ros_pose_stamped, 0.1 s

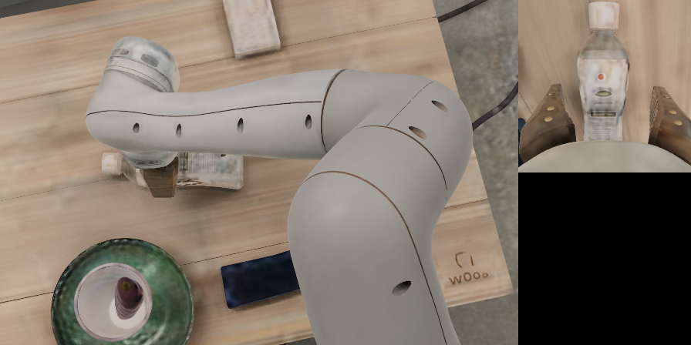R 593 42 67, 1 0 -100, 97 -25 1, 103. Camera 243 -11 1242, 24 -6 -97, -25 -97 0
pose: {position: {x: 0.5933, y: 0.0421, z: 0.0667}, orientation: {x: 0.790, y: 0.613, z: 0.004, w: 0.001}}
gripper: {position: 0.1034}

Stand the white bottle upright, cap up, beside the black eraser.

pose: {position: {x: 0.5922, y: 0.0420, z: 0.0516}, orientation: {x: 0.790, y: 0.613, z: 0.003, w: -0.001}}
gripper: {position: 0.1041}
